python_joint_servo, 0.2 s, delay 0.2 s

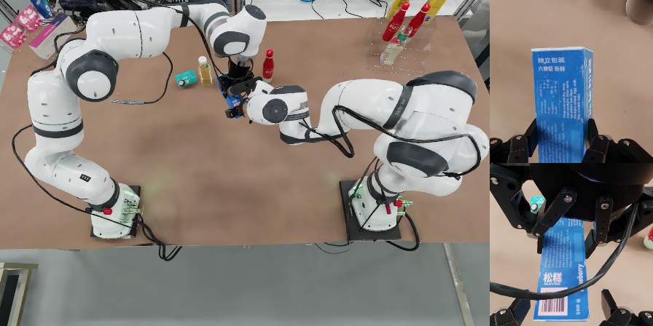R joints -42 -19 102 -137 -40 173 79, 312 4 210, 55 28 -78, 44 -90 -2, 85. L joints -25 34 -38 -87 22 97 -93, 371 35 220, -12 25 -96, 42 -86 -27, 57. Camera -304 -4 1158, 37 -1 -93, -3 -100 -1
right.servo_j([-0.736, -0.328, 1.777, -2.395, -0.700, 3.011, 1.385])
right.gripper.move(0.085)
left.servo_j([-0.441, 0.593, -0.671, -1.512, 0.390, 1.690, -1.616])
left.gripper.move(0.057)

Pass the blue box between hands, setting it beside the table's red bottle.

right.servo_j([-0.787, -0.376, 1.814, -2.387, -0.700, 3.061, 1.404])
left.gripper.move(0.017)
